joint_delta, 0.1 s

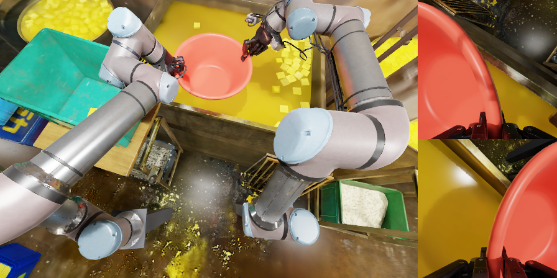R joints 81 -62 65 -90 -66 -27, 708 -218 368, 2 41 -91, -30 87 39, 18. L joints 60 -77 92 -127 -100 -46, 619 85 366, 23 -34 -91, -19 90 -38, 17. Camera 111 -4 953, 34 -4 -94, -5 -100 3

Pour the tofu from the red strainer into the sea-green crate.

R491524487507493491482 L495529487492493487483
